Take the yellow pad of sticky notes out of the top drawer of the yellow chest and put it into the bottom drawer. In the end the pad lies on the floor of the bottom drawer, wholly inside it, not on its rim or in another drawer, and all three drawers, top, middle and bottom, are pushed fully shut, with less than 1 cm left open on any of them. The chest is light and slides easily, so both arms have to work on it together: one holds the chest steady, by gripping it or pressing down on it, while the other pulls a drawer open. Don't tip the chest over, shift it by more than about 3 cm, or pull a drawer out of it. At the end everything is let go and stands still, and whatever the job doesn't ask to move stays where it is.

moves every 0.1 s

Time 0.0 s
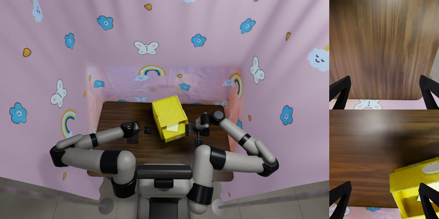C560 R548758355502600498400502505089e606693295 L455766356499600500499500400089e400679304

R498501497502498500500 L509498502500505500500
R499503495504496500500 L516494506500509500500
R495507486509491501492 L536487512501520499500
R493511482513488501492 L548483517502527500500
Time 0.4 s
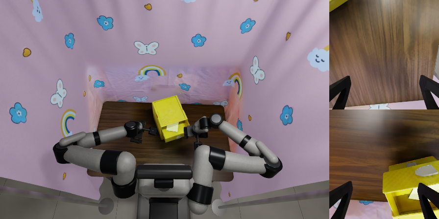C560 R545761351499600507400499496083e606687293 L465764356500600498480498402089e403680309

R490512478515487501489 L557481517502531500500e525492535
R488505489523487503494e485448475 L559480518502532500500e529490536
R483502496530487504492e485457472 L559477520502532500500
R480505495532488505500e487470472 L560478518502532500500
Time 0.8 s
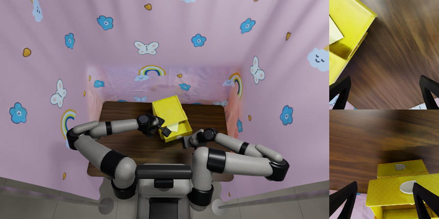C560 R539766345493596527402498483072e603674287 L488757361501600498439498420089e413679322

R477505498534489507494e491485477 L559480518502531500500
R476506500533490507500e495499486 L560481517501531500500
R482506498525493506495 L558481517502530500500
R488507502521496504500 L556482515502529501500
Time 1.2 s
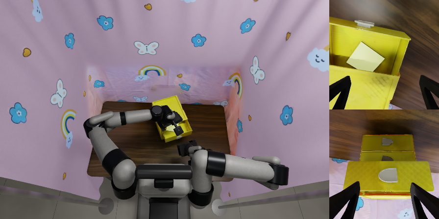C560 R530767345480576562404499471065e601673282 L511750366500600498411499454089e426681334

R492509497512498503500 L540487511501521501500e535492518
R496511493506499501500 L527490508501514500500e526487510
R502505500504500500500e497500507 L512493505501506500500
R503505499e497497505 L505496504
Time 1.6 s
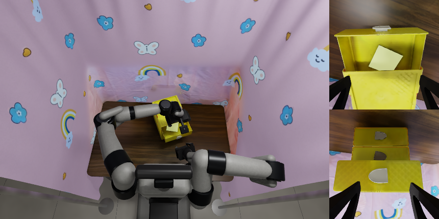C560 R527770342476569568405498469065e601677285 L520748369499600499405499470089e436679338

R505500504 L502498503
R503497506 L501498503
R504500502 L501498503
R504501502 L501498502
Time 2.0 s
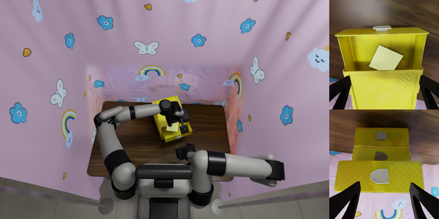C560 R527770343477570568405499469065e601676286 L520748369499600499405499469089e436679338

R503500502 L501499502
R503500501
R502501501
hold
hold
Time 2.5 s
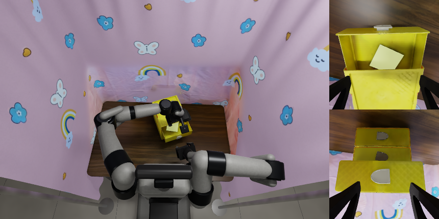C560 R527770343477570568405499469065e601676286 L520747369499600499405499469089e436679338

hold
hold
R500502504501500500500 L498504506
R499504508502499501500 L496508513
R497507514504498502500 L490518527500498500500
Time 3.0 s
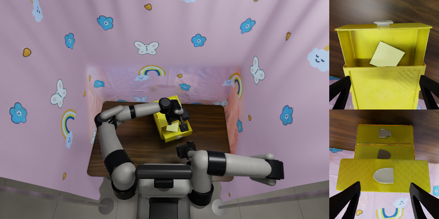C560 R528771345477568570405500469065e601677286 L520748372500600499405499470089e436679338

R495510516505498502500 L487527537e508510505
R494511517506498503500e494511526 L484532541500497500500e511512506
R493511517506498503500e492510527 L485530541
R494507516504497501500 L492529525
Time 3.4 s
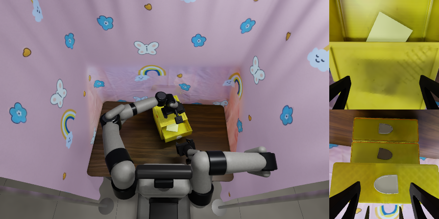C560 R527775353473561575406500466065e599682295 L514760390500600500406500466089e440685341

R493502516503498501500 L496527511
R495502510 L501520500
R496502507 L501514498
R496502505499500501494e495499510 L498510500
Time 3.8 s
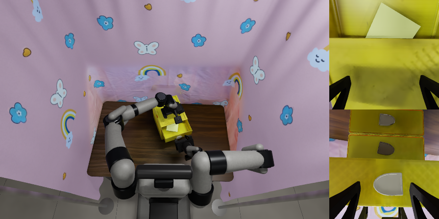C560 R526775358472559576406500466063e598683299 L514765392501600499406501466089e442689342

R497502505499500500495e494498511 L498510499
R497500502 L499507499
R497500500 L499505499
R498501498 L498503500
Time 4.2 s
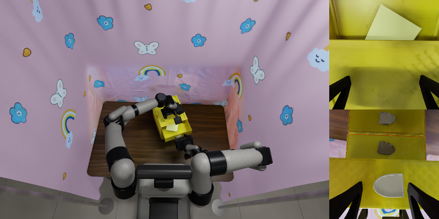C560 R525775360472559576406500466059e597683301 L514767392501600499406501467089e443689342

R498501498 L499503499
R499501497 L498504499
R499501498 L498503500
R499501498 L498503500
R499501498 L498503499
L499503499
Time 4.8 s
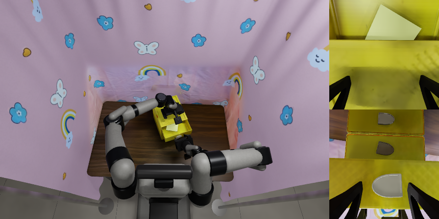C560 R525775359472559576406500465059e597683301 L514767392501600499406501467089e443689342

L499503499
L499503499
L499503499
R499500500500500501494 L498503499
R497500500500500501494 L499503499
R498501500500500500488 L498503499
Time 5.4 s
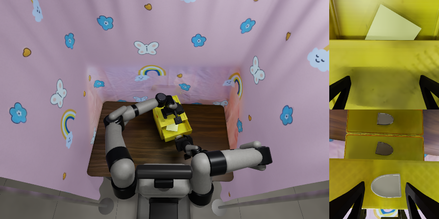C560 R525775359472559576406500465051e597683301 L514767392501600500406501467089e443689342

R498500501500500500488 L498503499
R500500500500500500488 L499503499
R500500501500500500488 L499503499
R500500501500500500488 L499503499
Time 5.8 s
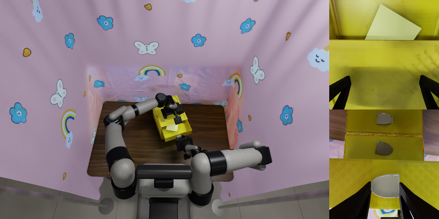C560 R524775359472559576406500465036e597683302 L514767392501600500406500467089e443689342

R500500501500501500489 L498503499
R500500500500500500494 L499503499
R500500500500500500494 L498503499
R501500497500500500494 L499503499
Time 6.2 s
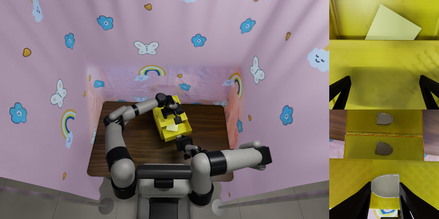C560 R524775359472559576406500465036e597683301 L514767392501600500406500467089e443689342

R502500493500500500504 L498503499
R508500479 L498503499
R512501466 L498503499
R514501460 L499503499
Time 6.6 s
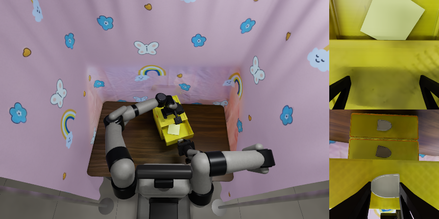C560 R527776351472558576406500465036e598681297 L514767392501600500406500467089e443689342

R515500461 L498503499
R512500469 L498503499
R509500478 L499503499
R505500490 L499503499
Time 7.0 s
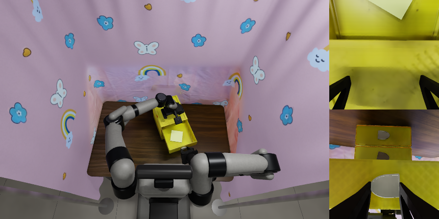C560 R531776339472559575406499465036e599678292 L514767392501600500406500467089e443689342

R502500497 L498503499
L498503499
L499503499
L499503499
L498503499
L499503499
L499503499
L499495499
L499488499
L503482488500505501500
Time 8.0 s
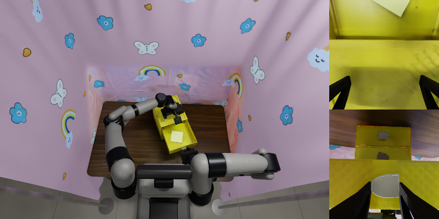C560 R531776339472559575406499465036e599678292 L514767392500600500406500467089e443689342

L507479476500510501500
L513486461500517500500
L515494452499522500500
L515498450499523500500
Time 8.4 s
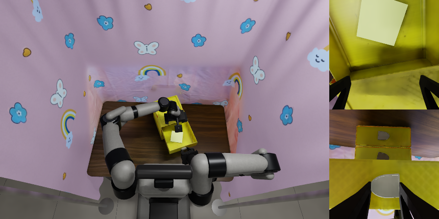C560 R531776339472559575406499465036e599678292 L519762375500600498400499492089e440685340

L516497453500522500500
L512496467501517500500
L508496478501511499500
L504496491501505499500
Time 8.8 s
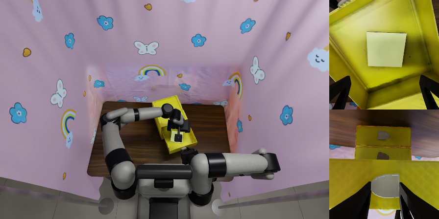C560 R531776339472559575406499465036e599678292 L522762362500600499401500512089e440684340

L502497496
L500497501
L501497501
L501497500
L500497500
L500498501
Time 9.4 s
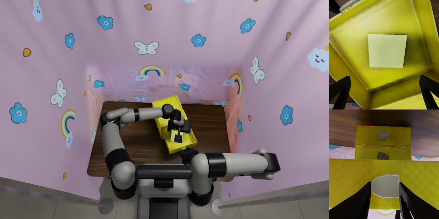C560 R531776339472559575406499465036e599678292 L523762362500600499401500513089e440684340

hold
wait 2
L500507500
L499514501
L497527502500502501500
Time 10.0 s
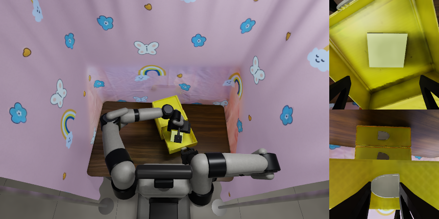C560 R531776339472559575406499465036e599678292 L522764363500600500401500514089e440685340

L497537502
L498540500
L501538498
L501529498
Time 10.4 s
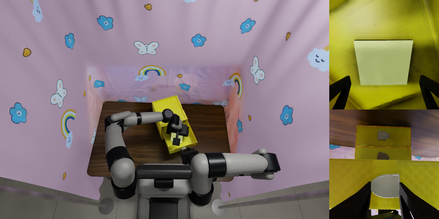C560 R531776339472559575406499465036e599678292 L521779363499600500401499515089e442692341

L501521498
L501513499
L501511499
L500508499
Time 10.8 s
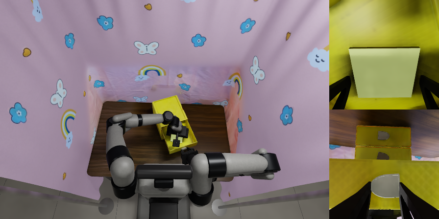C560 R531776339472559575406499465036e599678292 L522783363500600500401500515089e443695341

L500505499
L500502500
L500502500
L500502500
L500502500
L500502499
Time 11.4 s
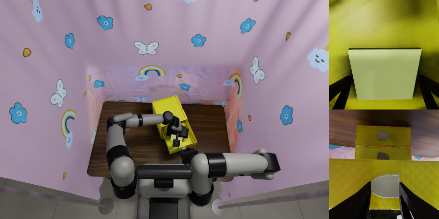C560 R531776339472559575406499465036e599678292 L522784363500600500401500515089e444696341

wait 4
L500501500
L500502500
L500502500500501500495
L500502500500501500495
L499502500500500500491
L499502500500500500491
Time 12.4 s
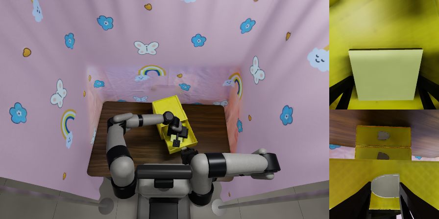C560 R531776339472559575406500465036e599678292 L522784363500600500401500516082e444696341

L499502500500500500491
L499501499500500500491
L499501499500500500491
L499501499499500500491
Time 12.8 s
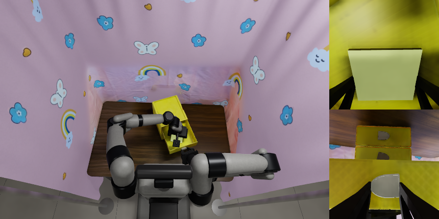C560 R531776339472559575406500465036e599678292 L522784363500600500401500516076e444696341

L499501499499500500495
L499501499500500500495
L499496499500500500495
L499491499500500500505
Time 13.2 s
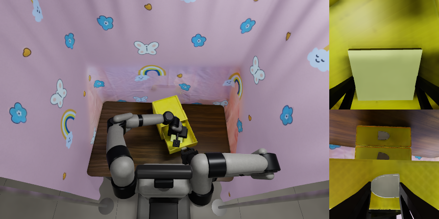C560 R531776339472559575406500465036e599678292 L522784363500600500401500516076e444695341

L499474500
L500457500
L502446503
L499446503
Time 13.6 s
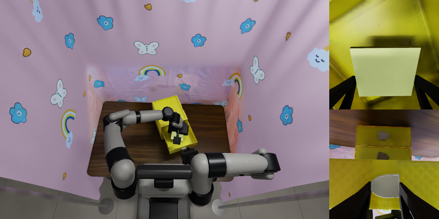C560 R531776339472559575406500465036e599678292 L522769363500600500401500516073e441688340

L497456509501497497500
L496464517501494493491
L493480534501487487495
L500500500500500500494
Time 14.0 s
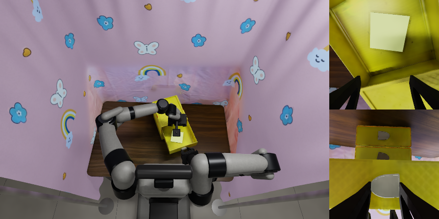C560 R531776339472559575406500465036e599678292 L521758371510600502401509507063e436683339

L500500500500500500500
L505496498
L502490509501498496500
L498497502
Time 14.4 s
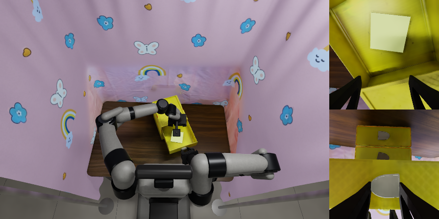C560 R531776339472559575406500465036e599678292 L522758370511599501401511507061e436683339

L500498500
L500498500
L500504496500502502509
L500511491500503504509
L499522485500506507523
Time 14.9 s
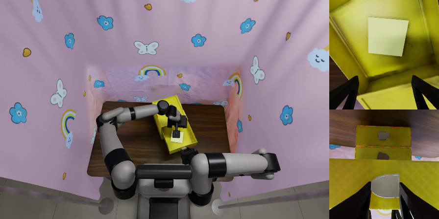C560 R531776339472559575406500465036e599678292 L521760369509600500401509509068e436684339

L500528482500507509518
L500534486499505507513
L501535493500502504505
L501534499
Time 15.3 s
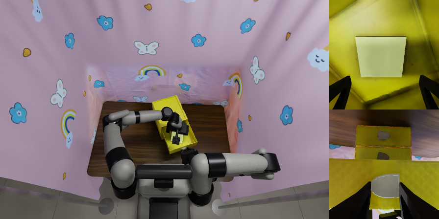C560 R531776339472559575406500465036e599678292 L521772363499600500401499516088e441689340

L502533499
L503522499
L502514499
L502508500
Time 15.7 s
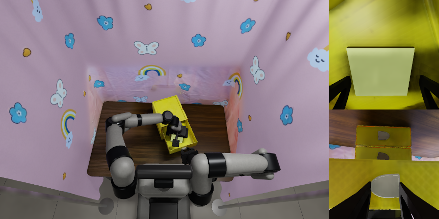C560 R531776339472559575406500465036e599678292 L521782363499600500401499516088e443695341

L501508501
L501505500
L501502501
hold
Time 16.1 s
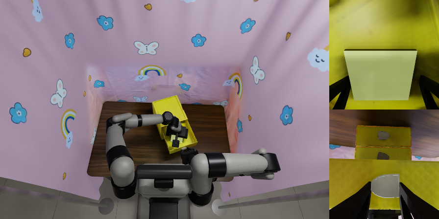C560 R531776339472559575406500465036e599678292 L521784363499600500401499516088e443696341

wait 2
L503501500
L505501500
L504501500
hold
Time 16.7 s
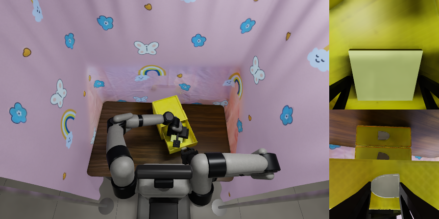C560 R531776339472559575406500465036e599678292 L522784363500600500401500516088e444696341

L500500500
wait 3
L500500500500500500495
L500500500500500500495
L500500500500500500491
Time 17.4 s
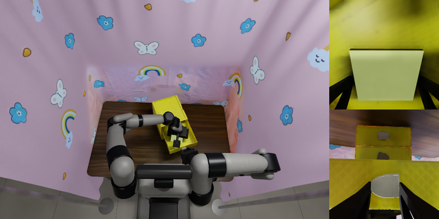C560 R531776339472559576406500465036e599678292 L522784363500600500401500516083e444696341

L500500500500500500491
L500500500500500500491
L500500500500500500491
L500500500500500500495
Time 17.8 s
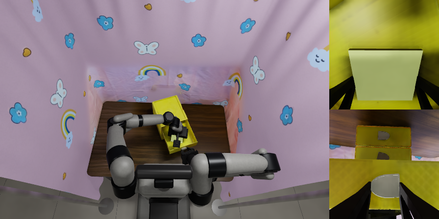C560 R531776339472559576406500465036e599678292 L522784363500600500401500516076e444696341

L500500500500500500495
L500500500500500500495
L500500500500500500505
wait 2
L500495500
L500490500
L499475500
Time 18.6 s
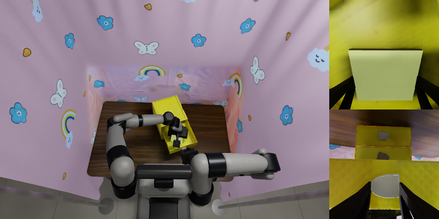C560 R531776339472559576406500465036e599678292 L522783363499600500401499516076e443695341

L500460500
L501451502
L499452502
L497458507500498497500
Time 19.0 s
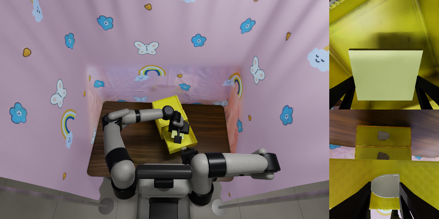C560 R531776339472559576406500465036e599678292 L523765364501600501401501514076e440687340

L497463514500495494500
L493479530500488487500
L493491543501483481500
L489499550502480479500
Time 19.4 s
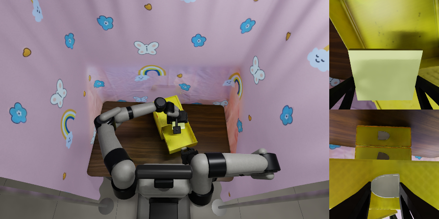C560 R531776339472559576406500465036e599678292 L522756377521598504402521498076e434685338

L487504552502479480500
L489502551502480479500
L491501550502481479500
L492510531500488487500
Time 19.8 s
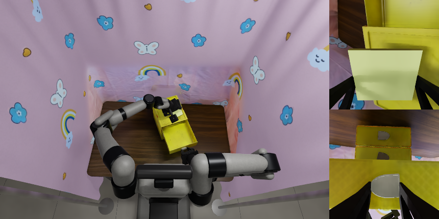C560 R531776339472559576406500465036e599678292 L519757397545588515416548474076e428692336

L495518513500494495500
L500515502
L503508500
L502504501
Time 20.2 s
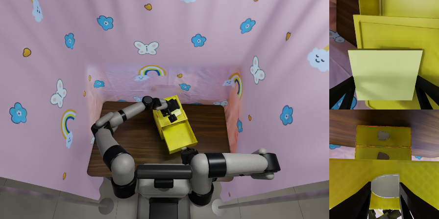C560 R531776339472559576406500465036e599678292 L518762399547587517418550471076e428695336

L501505501
L502503500
L501503499
L501503499
L500503499
L500503499
L501503499
L500503499
L500503499
R497500507 L500503499
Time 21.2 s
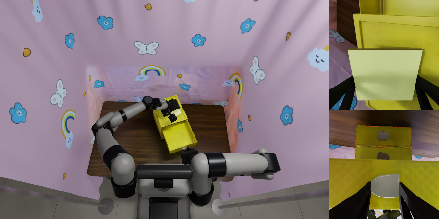C560 R531776339472559576406499465036e599678293 L518762399547587517418550471076e428696336

R494500515 L501503499
R488500531 L501503499
R484500541 L500503499
R482500546 L500503498
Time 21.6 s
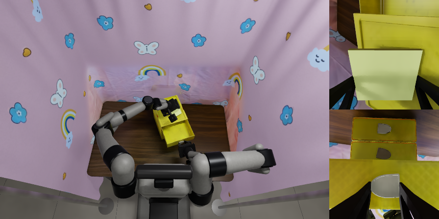C560 R527776352473559576406499466036e597681299 L518762400547586517419550471076e428696336

R482500545 L500503498
R482500546 L500503498
R481500546 L500504498
R484500538 L500503498
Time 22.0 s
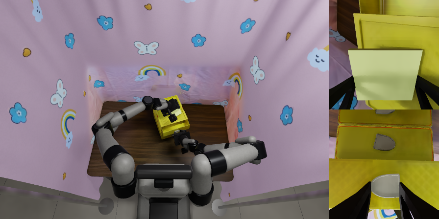C560 R521775370473559576406500467036e594685308 L518762400547586517419550471076e428696336

R487500529 L500503498
R491500518 L500503498
R493500512 L500503498
R495501505 L500503498
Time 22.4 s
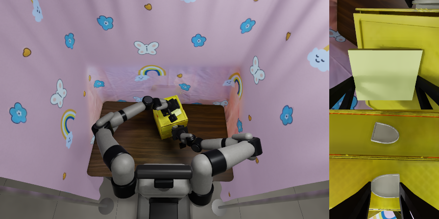C560 R519775377473559576406500467036e592686312 L518762400547586517419550471076e428696336

R496500502 L500503498
R497500500 L500503498
R497501500 L500503498
R497501500 L500503498
R497501500 L500503498
R497500499 L500503498
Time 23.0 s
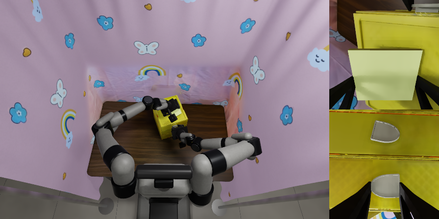C560 R519775378473559576406500467036e592687312 L518762400547586517419550471076e428696336

R497500499 L500503498
R498501499 L500503498
R498501499 L500503498
R498500498 L500503498
R498500498 L500503498
R498501498500499500527 L500503498
R499501499500500500527 L500503498
R501500500500501500519 L500504498
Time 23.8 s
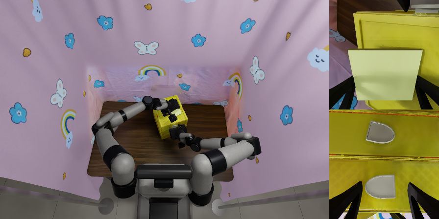C560 R517776377471559576406500465060e591687313 L518762400547586517419550471076e428696336

R504500501 L500503498
R503499501 L500503498
R502499501 L500503498
R501499502 L500503498
L500503498
L500503498
R504501493 L500503498
R507503485 L500503498
